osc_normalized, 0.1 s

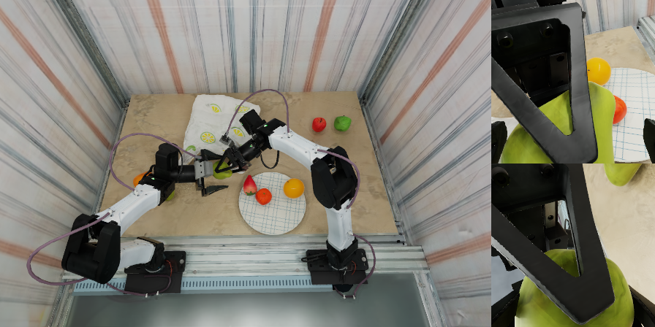R 255 73 189, -44 81 -39, 36 -24 -90, 64. L 248 72 191, 17 -95 -25, -96 -11 -24, 94. Camera -169 -7 965, 50 0 -87, -1 -100 -1

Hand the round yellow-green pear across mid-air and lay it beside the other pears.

[0.000, 0.000, 0.000, 0.000, 0.000, 0.000, -0.11, -0.005, 0.000, -0.001, 0.004, -0.003, -0.001, -0.99]
